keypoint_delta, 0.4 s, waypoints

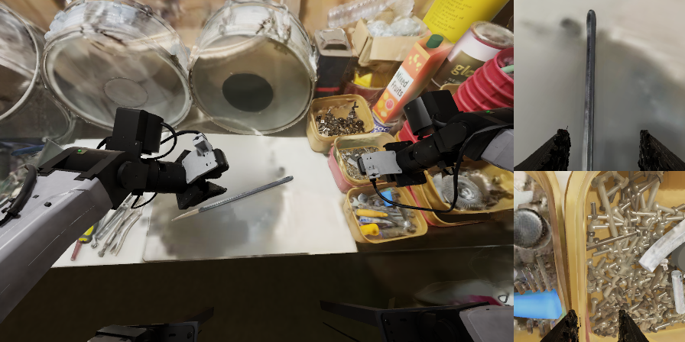R 338 476 262, -2 98 22, -14 -22 97, 23. L -77 424 204, 67 70 25, 35 0 -94, 40. Camera 593, 2 87 49, 100 -2 0

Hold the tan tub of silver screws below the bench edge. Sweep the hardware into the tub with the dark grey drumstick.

R500469495500501485500503495 L501495499500502498496502506
